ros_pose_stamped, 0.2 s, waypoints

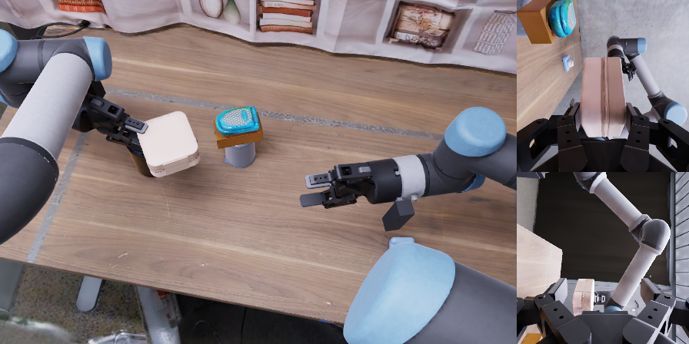R 449 -42 270, -32 95 1, -6 -3 100, 85. L 535 283 229, -20 -98 -4, -3 -3 100, 48. Camera 93 -21 1045, 44 8 -90, 17 -99 0
right_pose: {position: {x: 0.4495, y: -0.0419, z: 0.2698}, orientation: {x: 0.139, y: -0.690, z: -0.704, w: 0.092}}
right_gripper: {position: 0.0848}
left_pose: {position: {x: 0.5345, y: 0.2827, z: 0.2285}, orientation: {x: 0.716, y: -0.081, z: -0.062, w: 0.691}}
left_gripper: {position: 0.0475}

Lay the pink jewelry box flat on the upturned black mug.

right_pose: {position: {x: 0.4496, y: -0.0419, z: 0.2698}, orientation: {x: 0.138, y: -0.690, z: -0.704, w: 0.093}}
right_gripper: {position: 0.0846}
left_pose: {position: {x: 0.5641, y: 0.3457, z: 0.2056}, orientation: {x: 0.719, y: -0.044, z: -0.031, w: 0.693}}
left_gripper: {position: 0.0076}
